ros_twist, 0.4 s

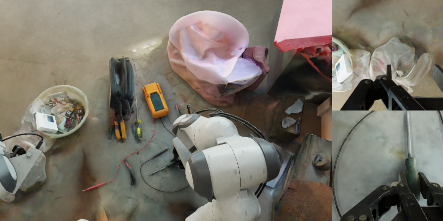R 278 -171 18, -13 55 -82, 97 22 0, 24. L 284 382 342, 6 8 -99, -81 59 0, 63. Camera -10 -74 1315, 39 -8 -92, -20 -98 0

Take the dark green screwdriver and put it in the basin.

right_twist: {linear: {x: 0.029, y: -0.020, z: 0.076}, angular: {x: 0.02, y: -0.03, z: 0.09}}
right_gripper: {position: 0.009}
left_twist: {linear: {x: 0.036, y: -0.052, z: -0.039}, angular: {x: -0.13, y: 0.07, z: -0.33}}
left_gripper: {position: 0.040}
